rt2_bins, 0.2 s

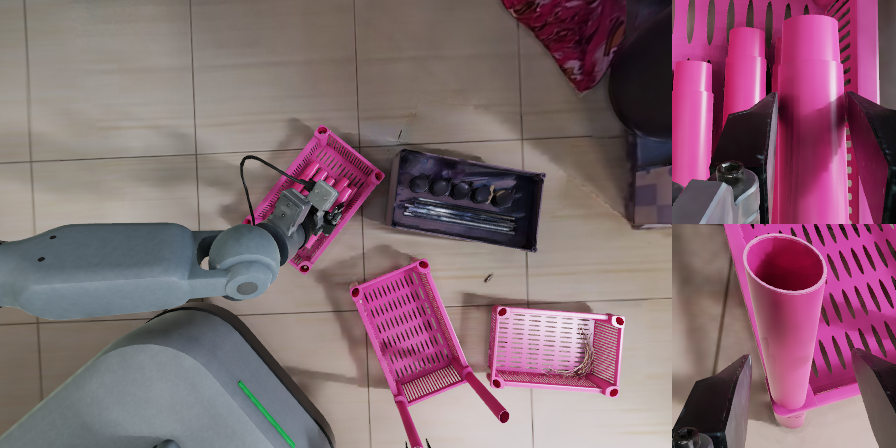R 202 -254 179, 38 58 -72, 85 -53 2, 40. L 404 220 102, 57 -3 -82, 21 -96 17, 25. Camera 366 187 750, 0 -1 -100, 76 -65 0

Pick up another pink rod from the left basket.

0 122 120 160 124 106 138 153 106 118 156 70 126 138 255
